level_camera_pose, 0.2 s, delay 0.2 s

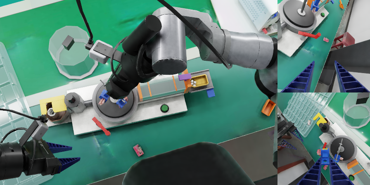R -75 864 208, -53 84 -12, 39 37 85, 19. L -183 964 49, 78 61 17, 57 -56 -60, 50. Camera 1119, 0 97 23, 100 0 0
R481716302447584488539537585019 L454741262578561517557444440050

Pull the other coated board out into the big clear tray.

R495722284421553468502555584000 L475737263585553495532442425050
